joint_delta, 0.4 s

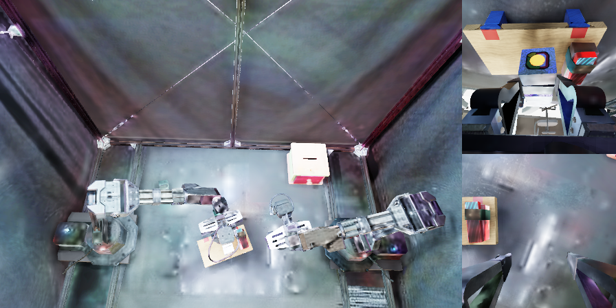R joints 13 -14 27 -19 74 87, 1 -168 182, 29 11 -95, 35 -94 0, 60. L joints 13 17 8 -34 64 96, -11 22 112, -47 -18 -86, 35 -94 1, 37. Camera -226 22 1221, 45 -1 -89, 2 -100 2

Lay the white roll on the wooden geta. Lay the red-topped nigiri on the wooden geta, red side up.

R500503499500501500501 L495518509499491506489
